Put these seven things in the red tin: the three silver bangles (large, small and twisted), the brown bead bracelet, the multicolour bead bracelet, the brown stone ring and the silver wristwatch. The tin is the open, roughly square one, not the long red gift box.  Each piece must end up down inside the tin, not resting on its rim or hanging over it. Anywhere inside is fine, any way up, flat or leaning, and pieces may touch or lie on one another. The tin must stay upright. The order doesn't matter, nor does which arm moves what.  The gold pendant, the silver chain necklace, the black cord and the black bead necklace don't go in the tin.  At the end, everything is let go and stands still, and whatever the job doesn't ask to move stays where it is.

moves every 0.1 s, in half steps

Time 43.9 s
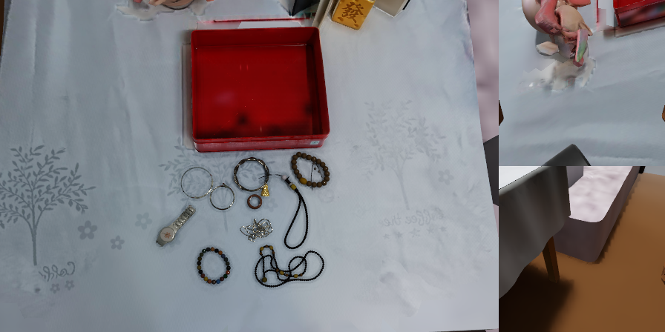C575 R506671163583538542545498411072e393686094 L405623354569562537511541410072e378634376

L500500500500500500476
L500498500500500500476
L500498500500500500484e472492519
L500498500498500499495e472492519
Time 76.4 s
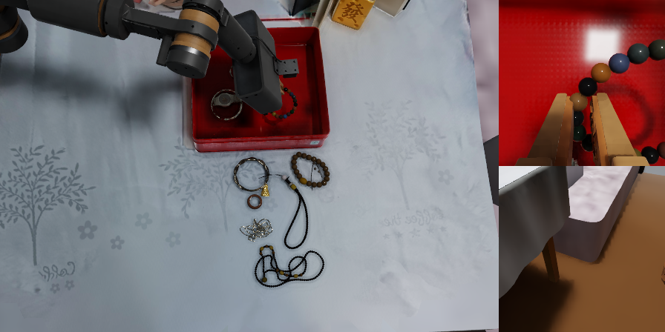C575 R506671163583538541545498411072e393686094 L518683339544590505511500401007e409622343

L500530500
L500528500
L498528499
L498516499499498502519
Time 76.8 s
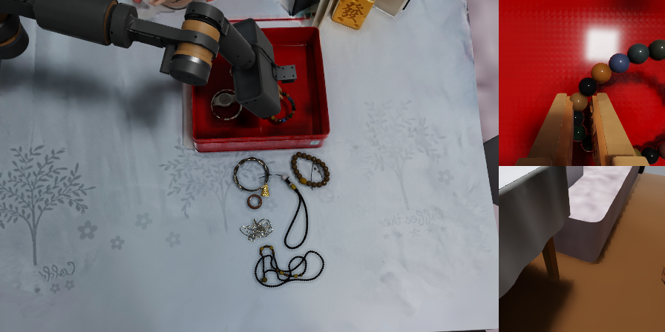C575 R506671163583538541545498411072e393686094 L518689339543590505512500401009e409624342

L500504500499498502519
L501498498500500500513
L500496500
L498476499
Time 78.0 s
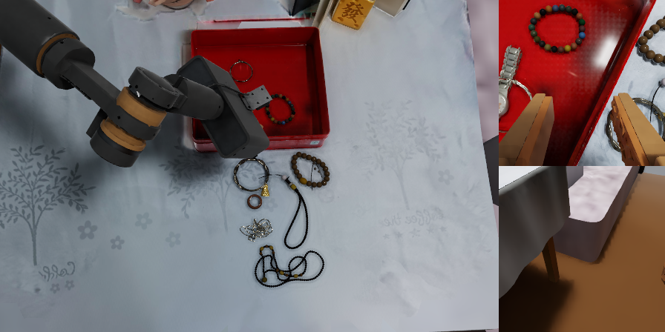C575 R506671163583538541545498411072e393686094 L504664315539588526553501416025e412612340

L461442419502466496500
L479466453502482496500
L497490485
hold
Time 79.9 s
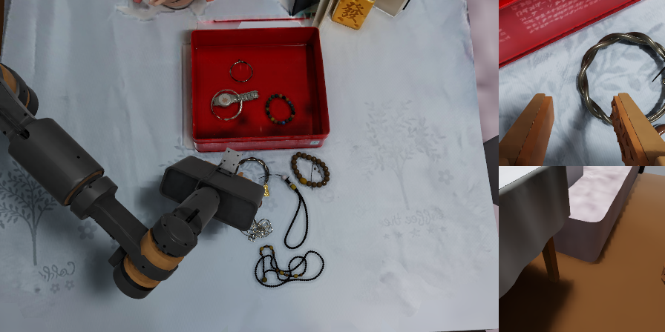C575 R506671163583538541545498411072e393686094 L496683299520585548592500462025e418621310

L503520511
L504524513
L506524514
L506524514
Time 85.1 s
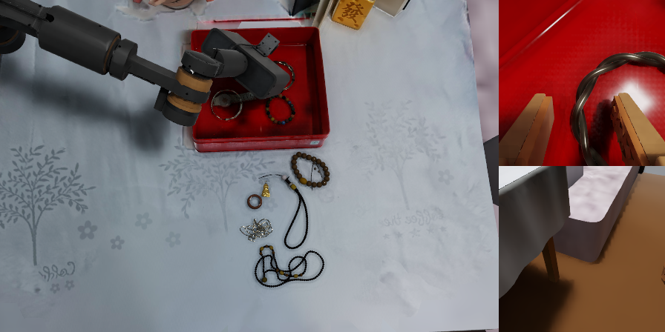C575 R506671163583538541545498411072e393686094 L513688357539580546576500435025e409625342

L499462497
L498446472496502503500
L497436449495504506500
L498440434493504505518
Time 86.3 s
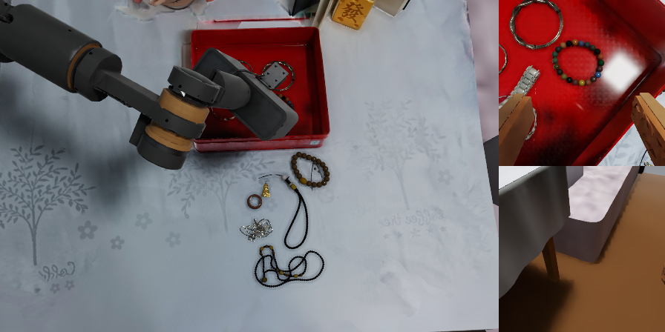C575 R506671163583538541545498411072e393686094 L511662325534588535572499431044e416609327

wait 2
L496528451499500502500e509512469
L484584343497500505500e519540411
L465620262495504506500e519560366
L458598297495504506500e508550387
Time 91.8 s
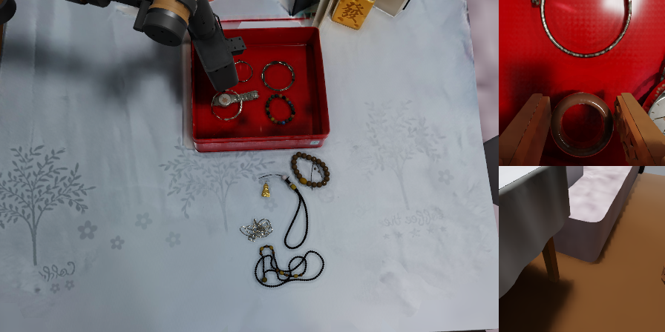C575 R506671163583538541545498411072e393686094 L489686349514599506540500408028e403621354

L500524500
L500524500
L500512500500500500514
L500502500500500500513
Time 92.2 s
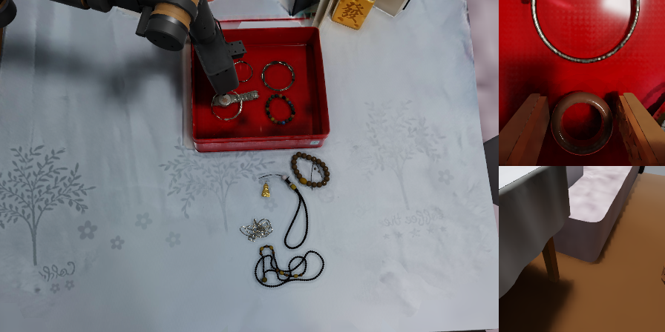C575 R506671163583538541545498411072e393686094 L489689350514599506540500408035e403622354

L500498500500500500510
hold
L501476498
L501454498
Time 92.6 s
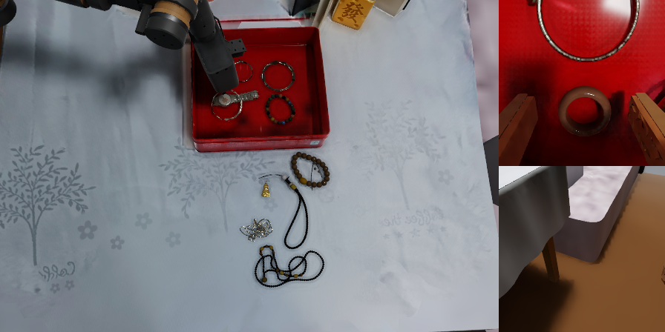C575 R506671163583538541545498411072e393686094 L489687350514599506540500408040e403621355

L520430483507500486500
L538414465513500471500
L551424450515502467490
L560438441515502467490
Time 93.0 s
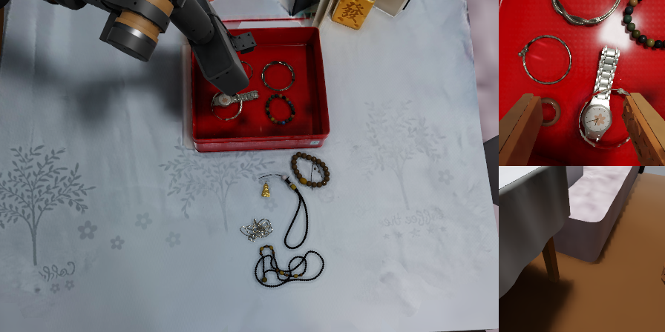C575 R506671163583538541545498411072e393686094 L498671342533593515540500409034e402615356

L562442435515502467495
L561442433515502467500
L562444431515502467500
L562444431515502467500
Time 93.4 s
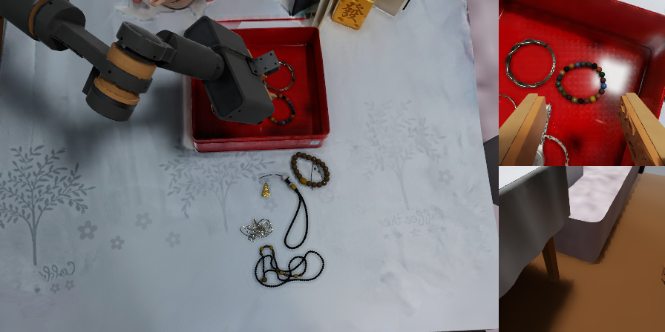C575 R506671163583538541545498411072e393686094 L512658328555580525540500408032e407613350

L562444431514502469500
L562444431514502469500
L534468459507500481500
L506492488
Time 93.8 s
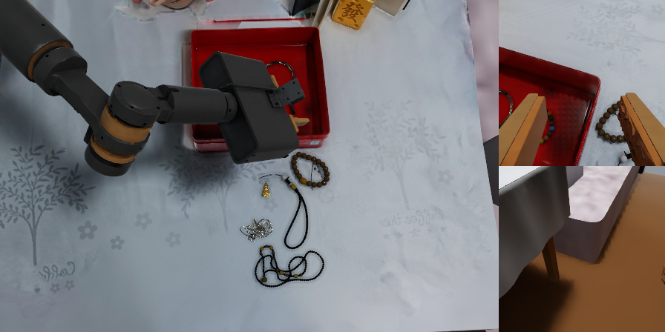C575 R506671163583538541545498411072e393686094 L522650315569567528538500408032e411612342

hold
hold
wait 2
L508524488e506512485
L529582461e519540449
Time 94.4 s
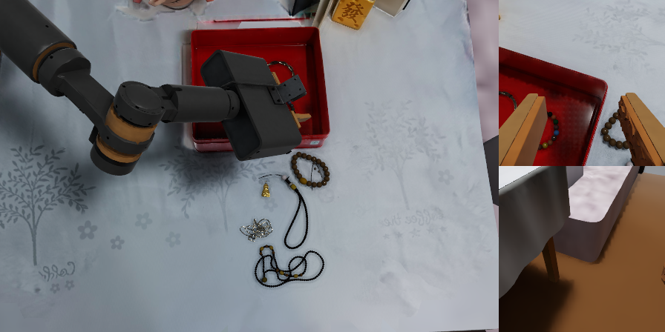C575 R506671163583538541545498411072e393686094 L524653316569566530540500408032e412614339

L541638424e528568406
L538660400e526580383
L526638401503502499500e516574385
L511588427e505550420
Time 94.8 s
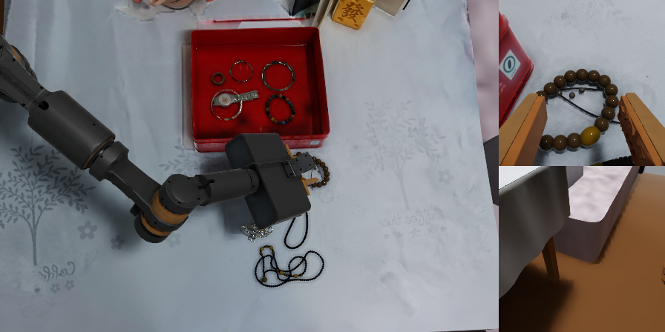C575 R506671163583538541545498411072e393686094 L531682297569566530539501408032e416627320

L501536467e501520467
L499506493
hold
hold
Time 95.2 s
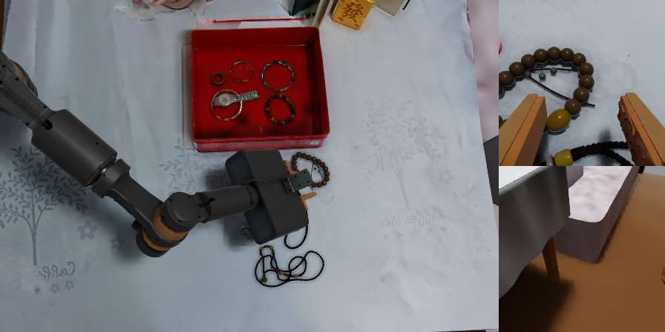C575 R506671163583538541545498411072e393686094 L531684294569566529538501408032e416630316

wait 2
L510508503
L518516505
L520520506
L518520505
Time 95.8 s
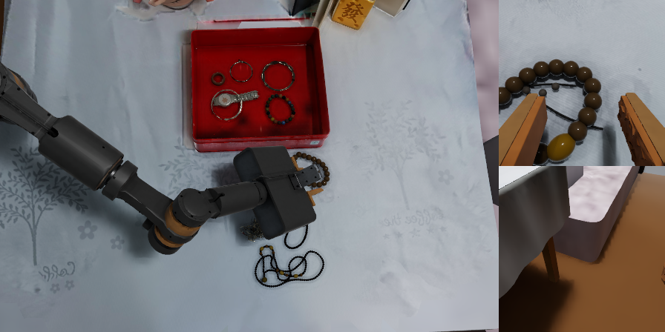C575 R506671163583538541545498411072e393686094 L535687297569566530539500408032e416631311

L517520506
L520520506
L514516503
L507508499
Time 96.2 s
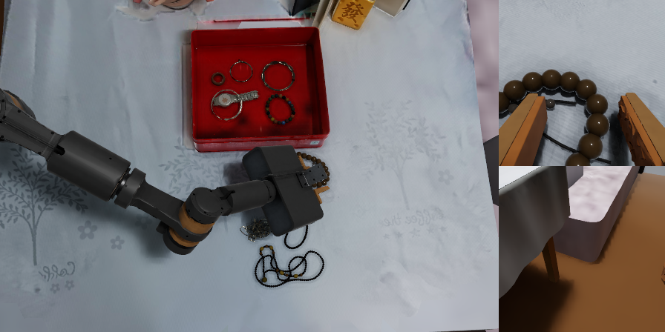C575 R506671163583538541545498411072e393686094 L538690298569566530540501408032e416633304

L504506500
L504506502
L504504502
L502502501498500499481
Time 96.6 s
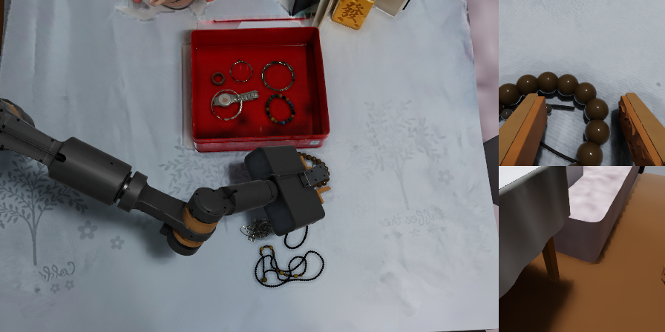C575 R506671163583538541545498411072e393686094 L539691298569566530539500408028e416634302

L501502498498500499481
L500502500500500500486
L499502502500500500494
hold
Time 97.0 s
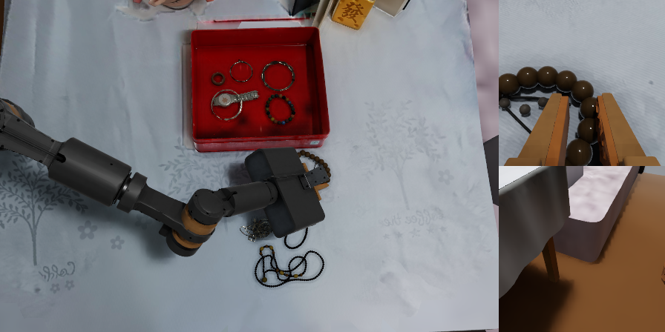C575 R506671163583538541545498411072e393686094 L539691297570565529539500408011e416634302

hold
L500500500500500500489
L500500500500500500489
L500478496500500500491
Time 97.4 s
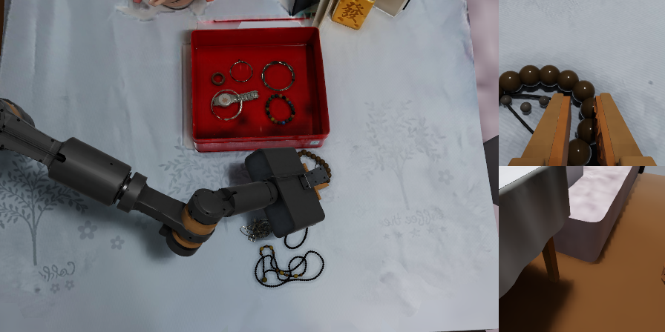C575 R506671163583538541545498411072e393686094 L539691297569566529539500408010e416633302

L501456494500500500491
L503424495500500500491
L502402496
L495404527501506498491
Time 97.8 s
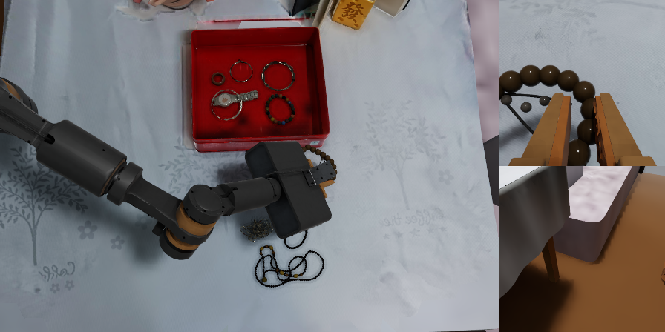C575 R506671163583538541545498411072e393686094 L538676296569566528538500407010e417625309

L489416557501510498491
L484430588500510500491
L483438590500510500491
L482442592499508497491
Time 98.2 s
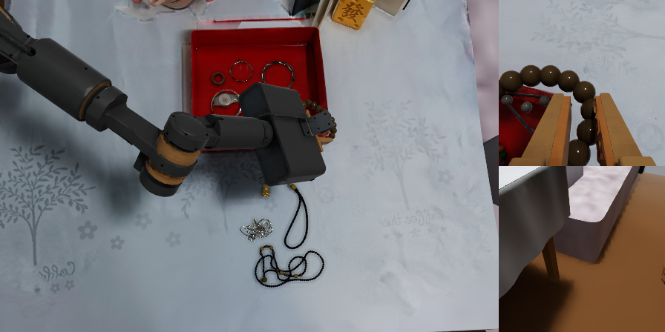C575 R506671163583538541545498411072e393686094 L535662312571566523530500405009e415618331

L481442589499510497491
L490466555
L497488519
hold
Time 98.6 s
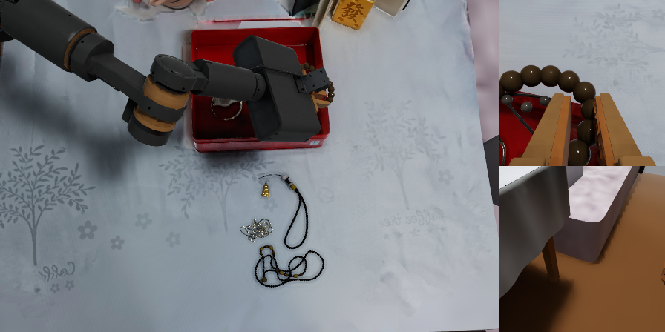C575 R506671163583538541545498411072e393686094 L533656322573566521528500404009e410616343

hold
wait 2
L497526532e488518519
L483584604500504500492e457558561
L460630657499506502492e428586591
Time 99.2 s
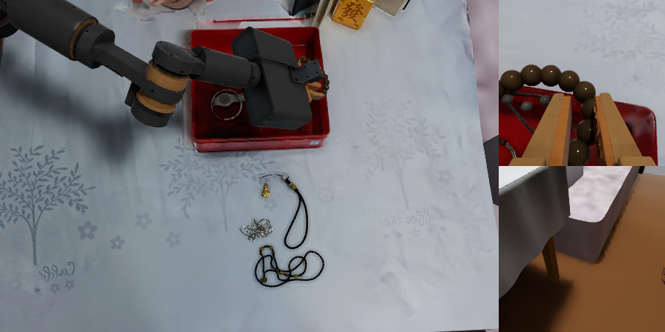C575 R506671163583538541545498411072e393686094 L531667335574565518524500403009e406622349

L455616636501502503492e432572575
L475554561e468532531
L494512512
hold
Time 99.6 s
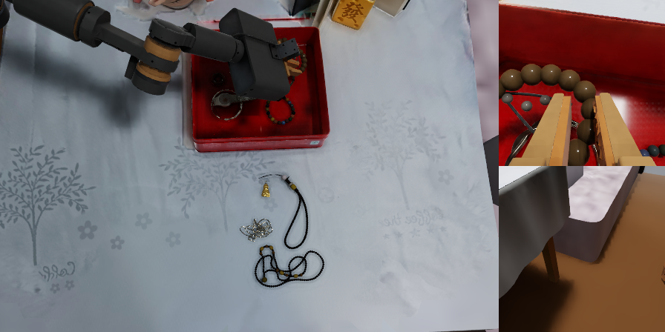C575 R506671163583538541545498411072e393686094 L526678348572566519525501403009e398630357

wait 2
L500512500
L499524497
L498528499
L500530500
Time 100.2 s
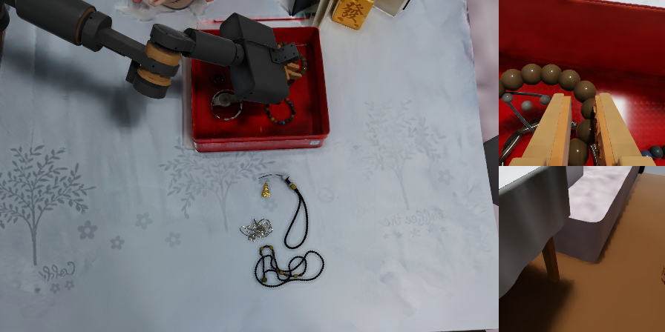C575 R506671163583538541545498411072e393686094 L526681348573566518524501403009e398632356

L500530500
L498530499
L498528499
L500514500499500502514
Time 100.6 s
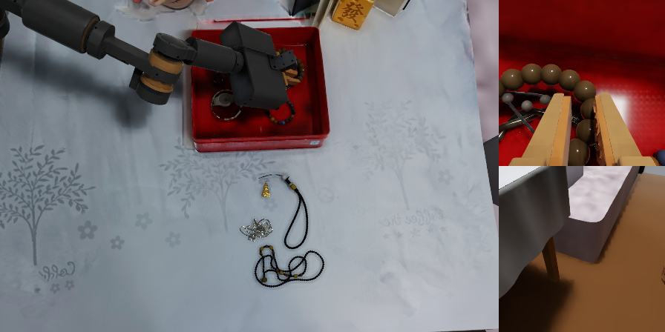C575 R506671163583538541545498411072e393686094 L526687348573566518524500403011e398635355

L500504500499500502513
L500500500500500500508
L500496500
L498474499
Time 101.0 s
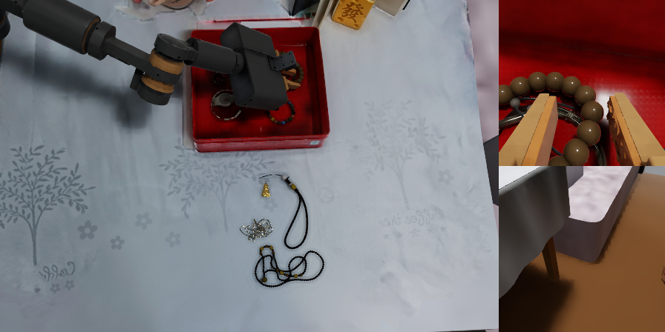C575 R506671163583538541545498411072e393686094 L526687347573566518524500403022e398634355

L500452500
L502418501
L502396501
L484390496501500498540
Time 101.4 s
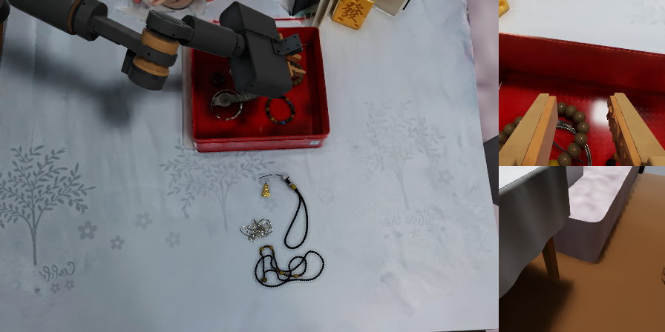C575 R506671163583538541545498411072e393686094 L525670346573566518523501403026e398626359

L462396492501500498540
L437416488498500499540
L418432485498500499530
L450464492500500500519
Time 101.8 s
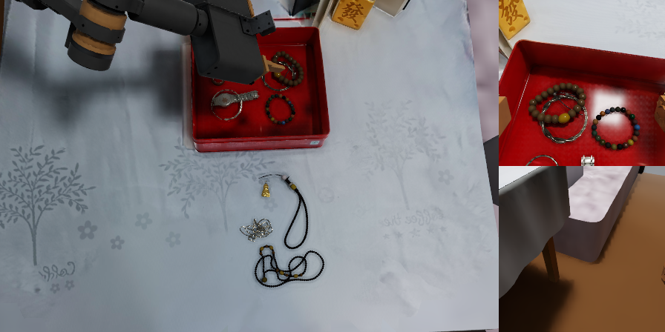C575 R506671163583538541545498411072e393686094 L512653344573566518524500403069e392619367

L488490501501500498507
hold
hold
hold
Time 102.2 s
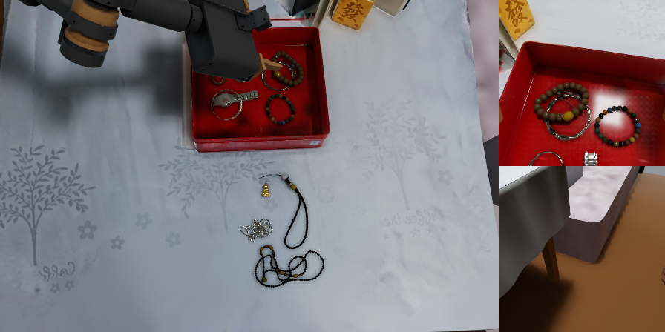C575 R506671163583538541545498411072e393686094 L512652344573566518524500403072e391619368

hold
hold
hold
hold
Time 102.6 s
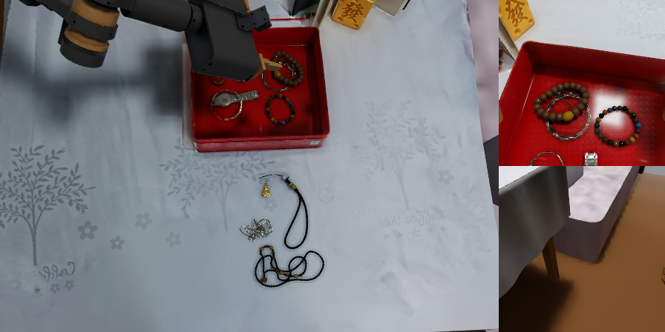C575 R506671163583538541545498411072e393686094 L512652344573566518524500403072e391619368

hold
hold
hold
hold
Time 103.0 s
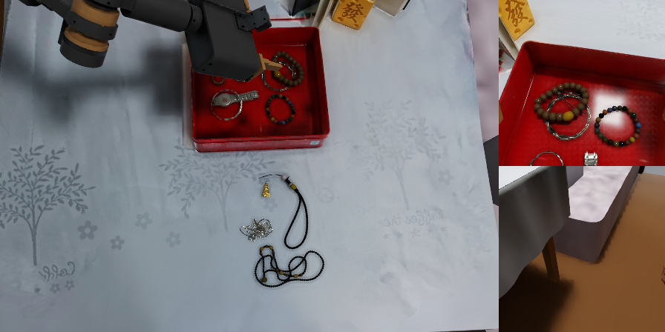C575 R506671163583538541545498411072e393686094 L512652344573566518524500403072e391619368

hold
hold
hold
hold
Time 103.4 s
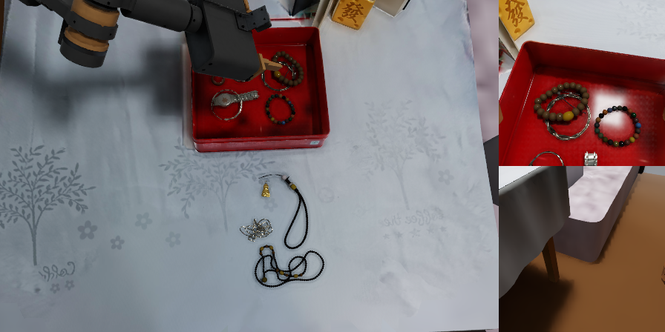C575 R506671163583538541545498411072e393686094 L512652344573566518524500403072e391619368

done
